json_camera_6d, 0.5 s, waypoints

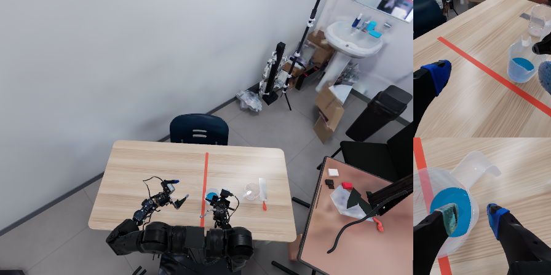R 79 351 1284, 7 -14 99, 94 35 -2, 29. L -127 273 1192, 79 -32 53, 58 69 -44, 90. Camera 1354, 1 -54 -84
{"right": {"position": [0.079, 0.351, 1.284], "rotation": [0.345, -0.926, -0.152, 0.936, 0.352, -0.021], "gripper": 0.029}, "left": {"position": [-0.127, 0.273, 1.192], "rotation": [0.225, -0.651, -0.725, 0.576, 0.689, -0.440], "gripper": 0.090}}

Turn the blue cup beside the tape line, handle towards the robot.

{"right": {"position": [0.090, 0.333, 1.253], "rotation": [0.339, -0.930, -0.143, 0.938, 0.346, -0.021], "gripper": 0.030}, "left": {"position": [-0.089, 0.288, 1.209], "rotation": [0.354, -0.673, -0.650, 0.577, 0.704, -0.414], "gripper": 0.073}}
